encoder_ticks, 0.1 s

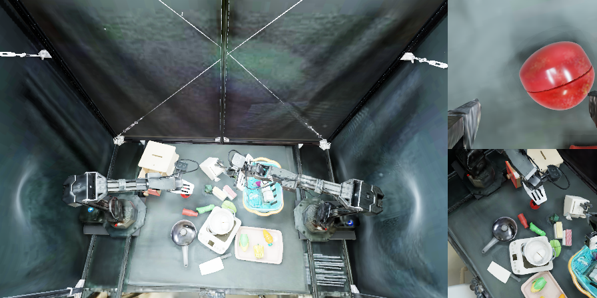R joints -20 -12 23 2 24 -2, 147 -23 263, 25 76 -59, -95 32 1, 0. L joints 16 -7 37 15 55 -71, 120 198 88, 23 -2 -97, -21 -98 -3, 64. Camera -223 -1 1229, 45 -1 -89, 2 -100 2
1819,1915,2308,2076,2320,2029,0,2227,1964,2466,2221,2676,1243,64

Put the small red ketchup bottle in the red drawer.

1819,1915,2308,2076,2320,2029,1,2213,1978,2458,2236,2653,1220,64
